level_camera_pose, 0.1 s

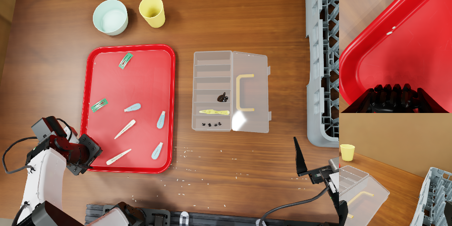R 201 663 77, -29 2 96, 93 -22 29, 94. L -394 832 50, -3 100 5, 66 -1 75, 42. Camera 869, -18 96 20, 98 18 0
R550666269471502596593478529094 L402708262497600505566499575042

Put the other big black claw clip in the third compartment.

L404699262490599513567497574039
